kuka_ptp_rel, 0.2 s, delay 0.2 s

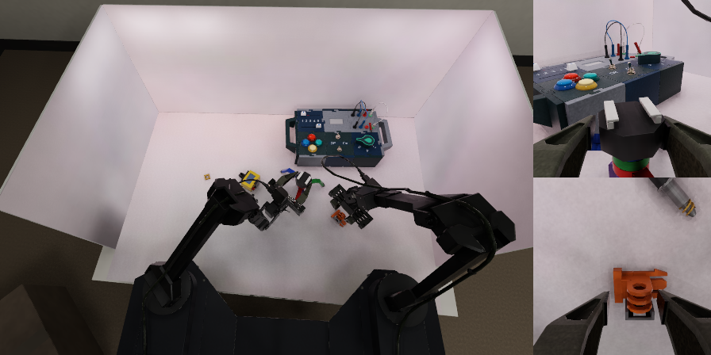R joints 17 14 48 -2 27 71, 261 -205 41, 2 1 -100, -76 -65 -2, 41. L joints -47 49 33 -5 -82 3, 360 -67 89, 74 -67 2, -67 -74 -2, 54. Camera -13 37 922, 42 2 -91, 4 -100 -1

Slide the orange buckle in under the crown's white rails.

R: PTP_REL {A1 -0.04, A2 1.25, A3 0.02, A4 -0.10, A5 -1.28, A6 0.07}
R: GRIP(41.4)
L: PTP_REL {A1 0.67, A2 0.72, A3 -0.45, A4 1.65, A5 -0.60, A6 0.05}
L: GRIP(40.2)
